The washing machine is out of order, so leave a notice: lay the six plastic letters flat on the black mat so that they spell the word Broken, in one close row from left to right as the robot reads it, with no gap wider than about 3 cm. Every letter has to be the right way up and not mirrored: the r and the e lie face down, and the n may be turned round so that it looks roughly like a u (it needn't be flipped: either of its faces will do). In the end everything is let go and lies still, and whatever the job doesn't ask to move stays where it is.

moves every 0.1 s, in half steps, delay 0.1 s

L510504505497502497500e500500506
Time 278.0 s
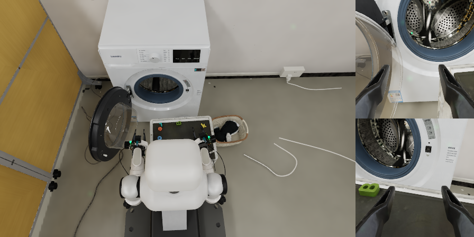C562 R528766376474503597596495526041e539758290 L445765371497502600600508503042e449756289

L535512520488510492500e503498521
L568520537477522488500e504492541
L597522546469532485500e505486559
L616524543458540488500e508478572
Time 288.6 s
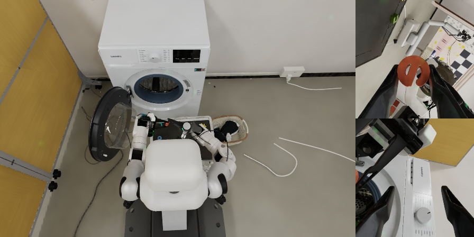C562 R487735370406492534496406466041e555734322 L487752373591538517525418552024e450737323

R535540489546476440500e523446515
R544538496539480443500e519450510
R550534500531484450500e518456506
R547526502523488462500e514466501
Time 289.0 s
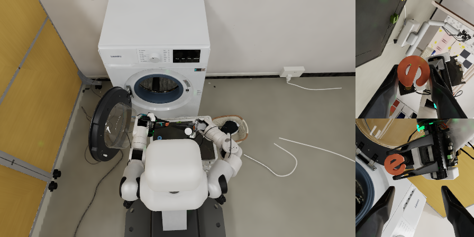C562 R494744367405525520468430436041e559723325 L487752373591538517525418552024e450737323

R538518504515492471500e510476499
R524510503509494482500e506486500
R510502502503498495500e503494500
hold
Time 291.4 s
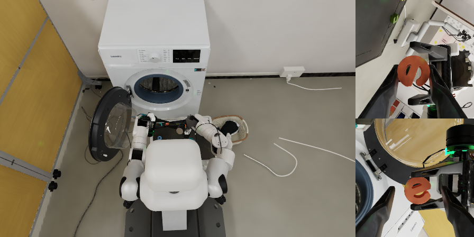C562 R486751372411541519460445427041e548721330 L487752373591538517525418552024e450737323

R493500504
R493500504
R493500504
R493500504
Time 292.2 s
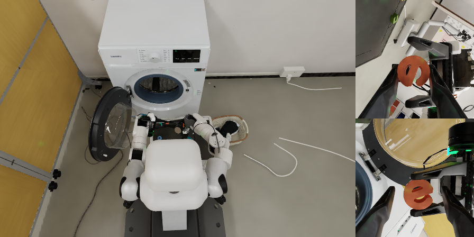C562 R484751374411541518460445427041e545721331 L487752373591538517525418552024e450737323

hold
R500498500500500500476
R500498500500500500476
R500500500500500500488
R500500500500500500495
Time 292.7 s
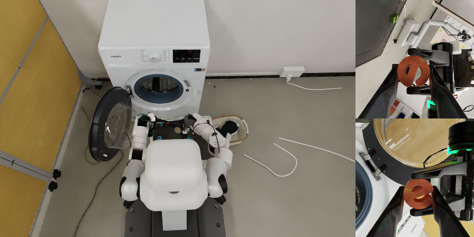C562 R483751374411541519460445427023e545721331 L487752373591538517525418552024e450737323

R500500500500500500495
R500500500500500500495
R500500500500500500505
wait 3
L500500500500500500518
L500500500500500500518
L500500500500500500510
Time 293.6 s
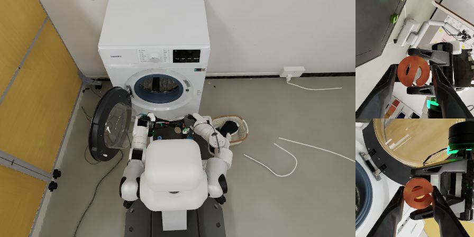C562 R483751374411541519460445427023e545721331 L487752373591538517525418552035e450737323

hold
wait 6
L497500503
L494500502
L493500504
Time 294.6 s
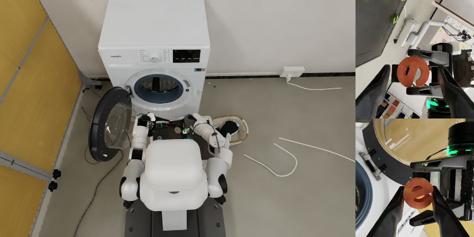C562 R483751374411541519460445427023e545721331 L487752374591538517525418552041e450736323

L493500504
L493500504
L493500504e483492504
L493500504e481492503
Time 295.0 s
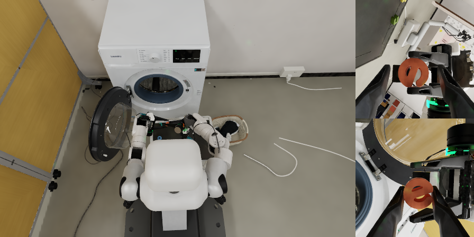C562 R483751374411541519460445427023e545721331 L486751374591538517524418552041e450735324

L490504503
L491502502
L491500502
L493502504
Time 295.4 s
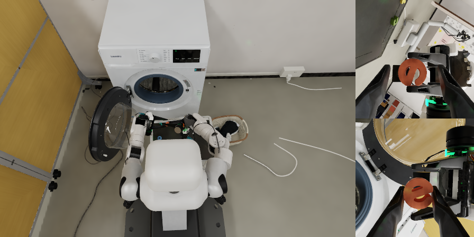C562 R483751374411541519460445427023e545721331 L484752375591538517525418552041e448734324

L493500504
L496500501
hold
hold
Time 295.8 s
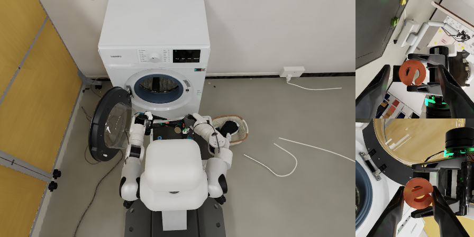C562 R483751374411541519460445427023e545721331 L483752376591538517525418552041e447732325

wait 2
L495518504502498514500e498498501
L478560514509494550500e500494503
L445596525518490589500e501488507
L411600537528492610500e499484508
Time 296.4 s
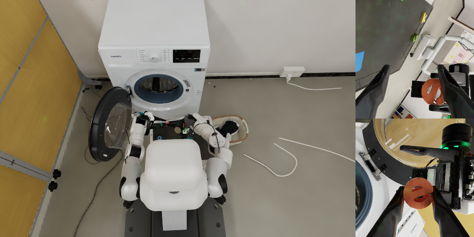C562 R483751374411541519460445427023e545721331 L479761378577560522545425549041e447732326

L386578542536498614500e501482510
L392542540536504595500e500488506
L430516526524504559500e498492504
L472502511508502522500e498496501
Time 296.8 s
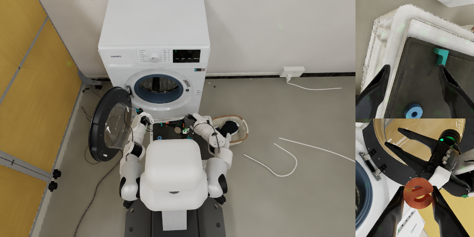C562 R483751374411541519460445427023e545721331 L458775386518589543587465535041e448729327

L493500501
hold
hold
hold
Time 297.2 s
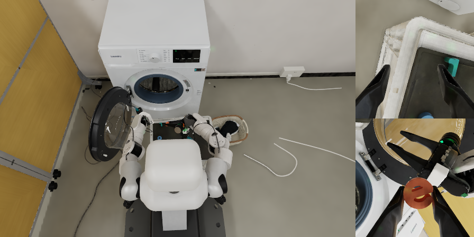C562 R483751374411541519460445427023e545721331 L456775387514588545589469534041e447728327

hold
R497496500500500503500e500502500
R491488502498504513500e499504498
R484476503495508525500e499508498
R478462505491512536500e499512496
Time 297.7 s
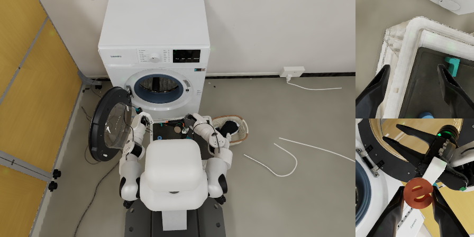C562 R482749374408535520462442428023e545722331 L456775386513589544589469534041e447728327

R477450509489516546500e499516496
R482440516486522554500e499520493
R494432524481528564500e501524492
R509430532477534569500e499526490
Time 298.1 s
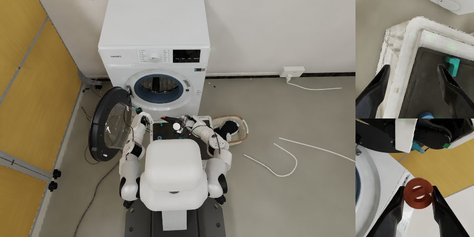C562 R478736378406502533477424439023e545725330 L456775386513589544589469534041e447728327

R528434542472538572500e499526490
R548444551466542574500e500528487
R569462554463548576500e500530484
R589484555457550576500e501532483
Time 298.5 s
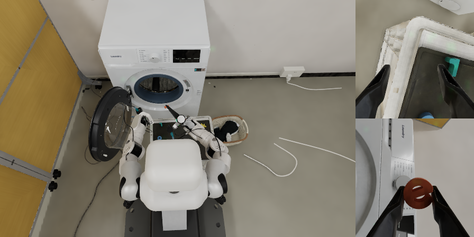C562 R487722388431465564509409460023e545731327 L456775386513589544589469534041e447728327

R602510555450552574500e502530480
R610538546444552574500e502530480
R611566532440550572500e502530477
R606588517436548567500e502530477
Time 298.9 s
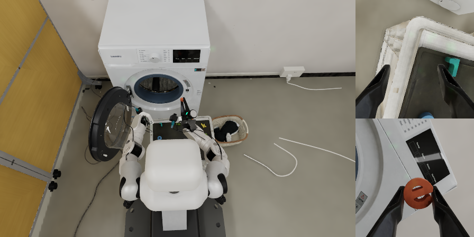C562 R509726399484472595550415484023e545737324 L456775386513589544589469534041e447728327

R595606500434546564500e501528476
R579616482433542563500e501526476
R561618467434536559500e501524476
R544616452436532554500e502522475
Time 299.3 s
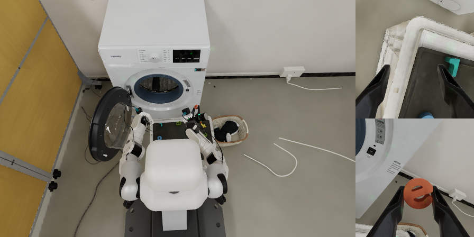C562 R529749398519523595582443497023e545743319 L456775386513589544589469534041e447728327

R527608443439528552500e501520476
R513594439444522548500e502518477
R503580439448516541500e503516479
R498564442457512536500e502514480
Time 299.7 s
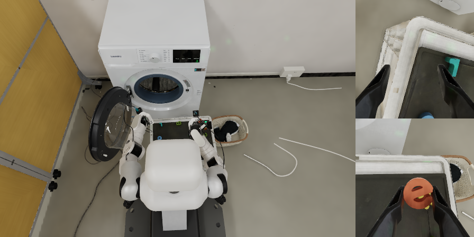C562 R534771386518569570597477498023e546747314 L456775386513589544589469534041e447728327

R491548447463510531500e501512483
R491536455470508526500e500510487
R492524470479504518500e499506490
R494514481488502510500e500504494
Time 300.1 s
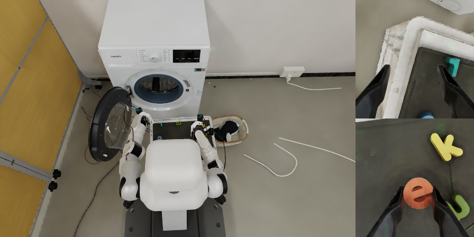C562 R533780376505587550600497495023e546749311 L456775386513589544589469534041e447728327

R498506491e500502497
hold
hold
hold
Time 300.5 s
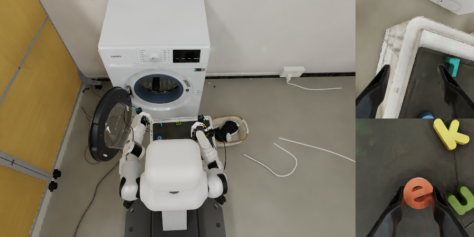C562 R532781374502588547600500494023e546749310 L456775386513589544589469534041e447728327

hold
R499504498
R500506500
R500508500
R500508500
R499508498500498500500
R499508498
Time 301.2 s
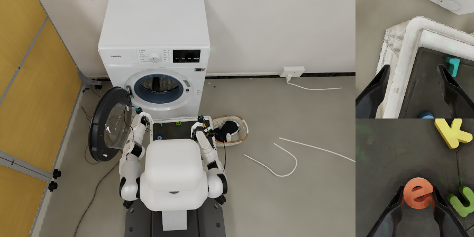C562 R532782374502588547600501494023e546750310 L456775386513589544589469534041e447728327

R500510500e488506495
R500510500e486508493
R500510497
R502506499
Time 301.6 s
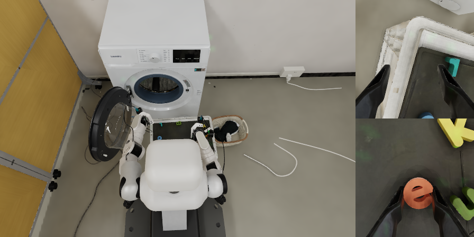C562 R532784374502588547600501495023e544751309 L456775386513589544589469534041e447728327

R500504500
R500504500
R500504500
R500504500
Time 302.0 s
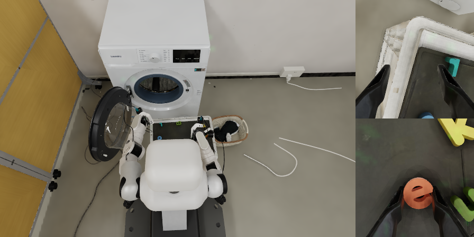C562 R532785374502588547600501495023e544751309 L456775386513589544589469534041e447728327

R500504500
R500504500
R500506500
R500506500
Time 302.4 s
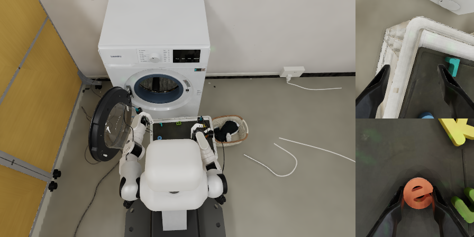C562 R532786374502588547600500495023e544751309 L456775386513589544589469534041e447728327

R500504500
R500500500
hold
R500498500
hold
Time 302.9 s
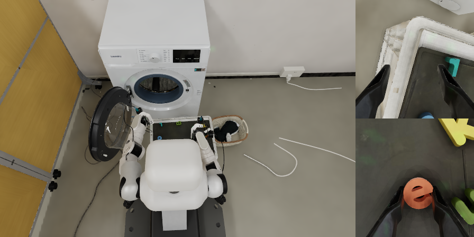C562 R532786374502588547600501495023e544751309 L456775386513589544589469534041e447728327

hold
hold
R501500502502500499517
R500500500500500500517
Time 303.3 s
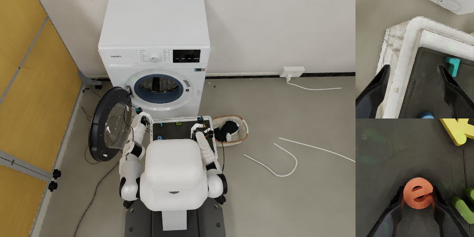C562 R532786374502589547600501495026e544751309 L456775386513589544589469534041e447728327

R500500500500500500510
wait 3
R500498500
R500496500
R500488500
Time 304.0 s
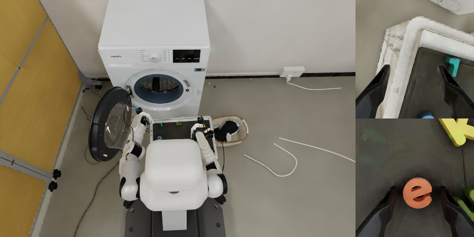C562 R532785374502588547600501495038e544751309 L456775386513589544589469534041e447728327

R500478500
R510470497
R519468494
R515482495
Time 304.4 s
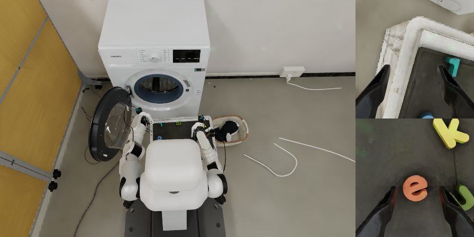C562 R533780373502588547600501495038e545750309 L456775386513589544589469534041e447728327

R504496499
hold
hold
R517504496500518500500e493504495
R549512487500548500500e483512486
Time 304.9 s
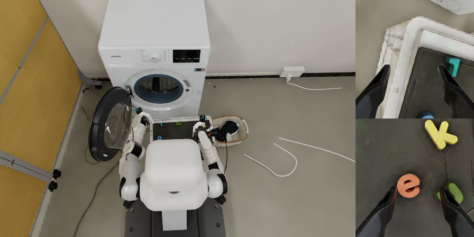C562 R535779373504588547600500492038e546750309 L456775386513589544589469534041e447728327

R551518480497552500500e481514484
R524512485498526501500e489508491
R503504495
hold
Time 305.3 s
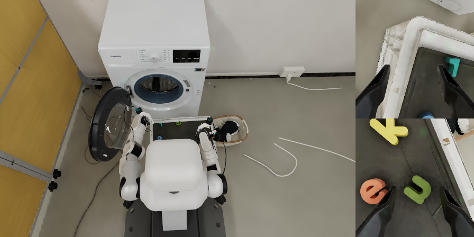C562 R543781371516588544594500467038e544752307 L456775386513589544589469534041e447728327

hold
hold
R500504500
R500508500
R499510498
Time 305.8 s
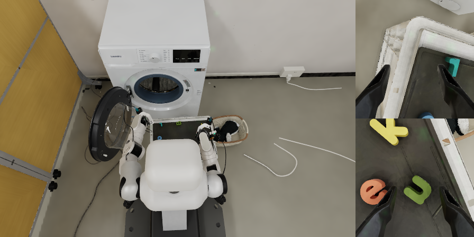C562 R543781371516588545594500467038e543752306 L456775386513589544589469534041e447728327

R499508498498498501500e479506497
R500508500e476506497
R499510498
R499510498
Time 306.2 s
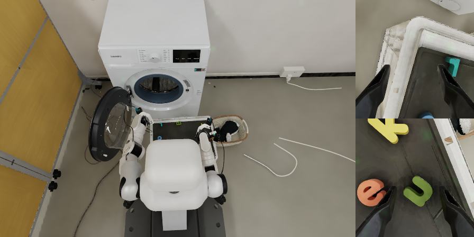C562 R543783371515588545595500468038e541753306 L456775386513589544589469534041e447728327

R499510498
R500508500
R500508500
R500508500500498500500
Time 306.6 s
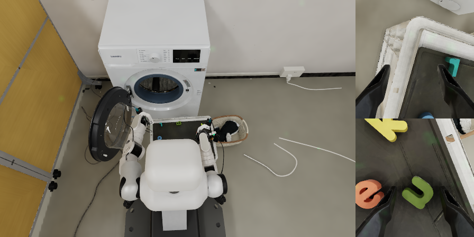C562 R543785371515588545595500468038e540753306 L456775386513589544589469534041e447728327

R499504498
hold
hold
hold
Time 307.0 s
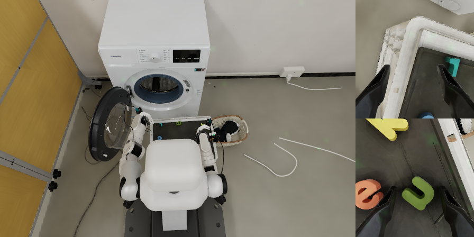C562 R543785371515588545595500469038e540753305 L456775386513589544589469534041e447728327

R500502500500500500482
R500502500500500500482
R500500500500500500490
R500500500500500500494
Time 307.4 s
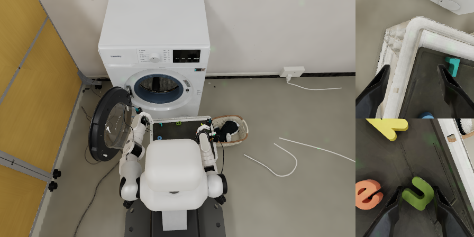C562 R543785371515588545595500468026e540753305 L456775386513589544589469534041e447728327

R500500500500500500494
R500500500500500500494
R500494500500500500504
R500488500
R501490502500484500500
R500494503500468500500
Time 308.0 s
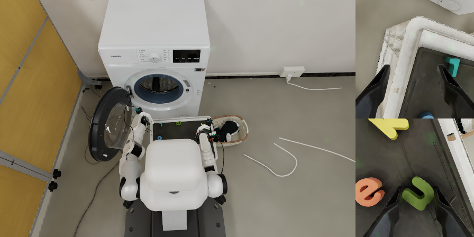C562 R542784371513588545596501471026e541753305 L456775386513589544589469534041e447728327

R502498499500466497500
R502498499502466499500
R501498502500464500500
R504498502502466499500
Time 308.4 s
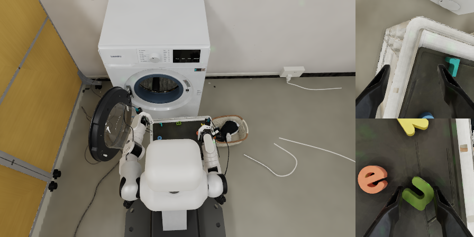C562 R542784371501589547600501497026e546753304 L456775386513589544589469534041e447728327

R503498500502466499500
R503500500500466500500
R501498502500466500500
R503498500502466499500
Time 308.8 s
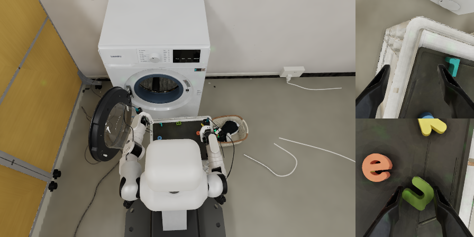C562 R542784370488588545597501524026e550752303 L456775386513589544589469534041e447728327

R503498503502464499500
R501498502500464500500e532480510
R503496503502466499500e530480511
R504498502502464499500
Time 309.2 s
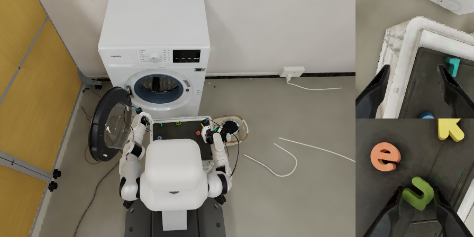C562 R542784370476588540587501549026e555749304 L456775386513589544589469534041e447728327

R500500503500464500500
R503502503502466499500
R501502502502466499500
R501502502500466500500
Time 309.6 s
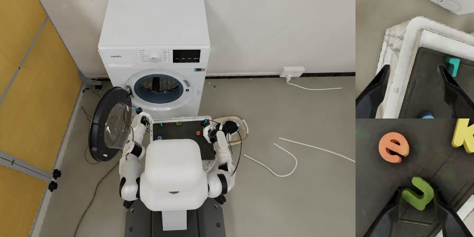C562 R542785370466588533571501571026e559746307 L456775386513589544589469534041e447728327

R501500504501480502500e520474517
R501500504e521478509
R504502502
hold
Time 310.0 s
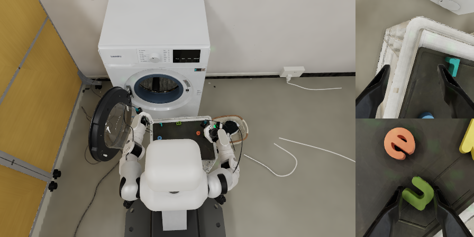C562 R542785370462588529562501579026e561742309 L456775386513589544589469534041e447728327

hold
hold
R501498502502500499514
R500498500502500499514
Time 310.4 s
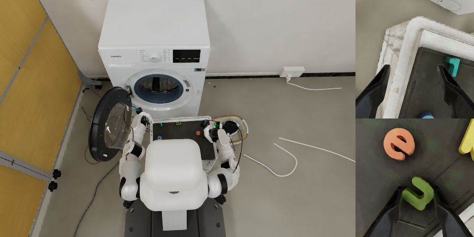C562 R542785370462588529562501579028e562742309 L456775386513589544589469534041e447728327

R500498500500500500509
R502498499e514486504
R500484500e521480503
R501470502
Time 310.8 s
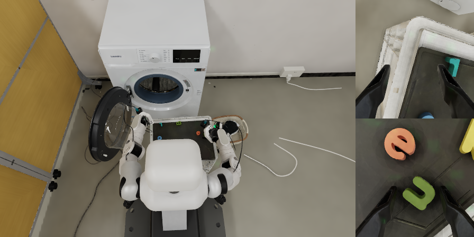C562 R542784370462588529562501579038e563741309 L456775386513589544589469534041e447728327

R500480500500516500500
R501494502500532500500
R499502498498534501500
R496502498498534501500
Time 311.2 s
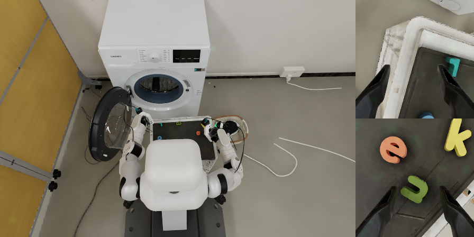C562 R543781371468588535573500568038e564740308 L456775386513589544589469534041e447728327

R497502497500536500500
R497502497500536500500
R496502498498534501500
R496502498498534501500
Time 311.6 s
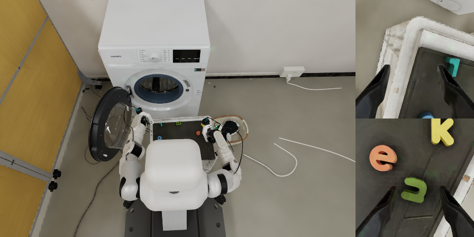C562 R543781371479588542589499545038e563743306 L456775386513589544589469534041e447728327

R496502498500534503500
R495502497501534502500
R495502497500534500500
R496502498498534501500
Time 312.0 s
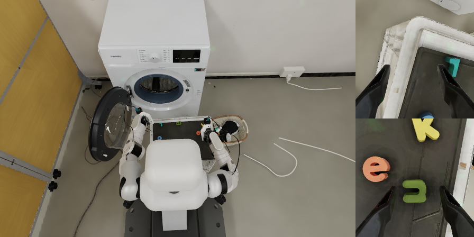C562 R543781371491588547598500520038e560745306 L456775386513589544589469534041e447728327

R496500498498534501500
R494498500500534500500
R494500500500534500500
R494500500500534500500
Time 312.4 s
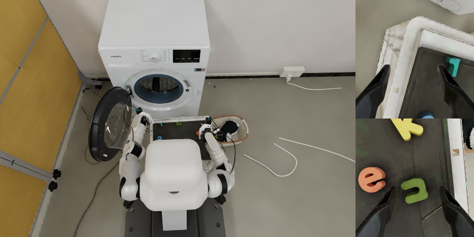C562 R543781371504588546600500492038e556747307 L456775386513589544589469534041e447728327

R496500501500534500500
R496500501500534500500
R497500500500534500500e435524498
R495504497500534503500
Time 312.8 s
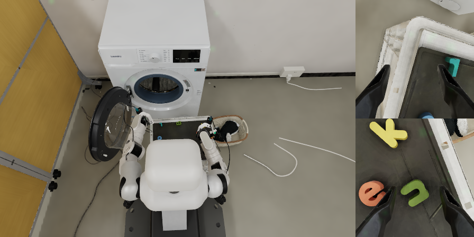C562 R544781371517588544594499466038e549749309 L456775386513589544589469534041e447728327

R493502498501518502500
R493498501
R497498503
R497498503
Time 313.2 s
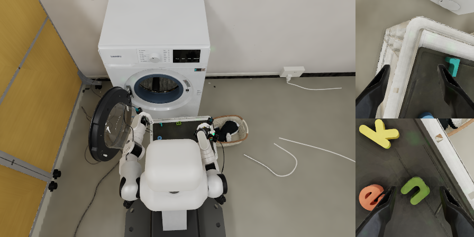C562 R543781371522589541589499455038e542751308 L456775386513589544589469534041e447728327

R497498503
R497498503
hold
hold
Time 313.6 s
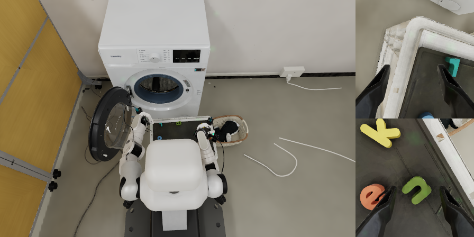C562 R543781371521588541589500455038e542751308 L456775386513589544589469534041e447728327

hold
hold
R498502501
R500506500
R499510498
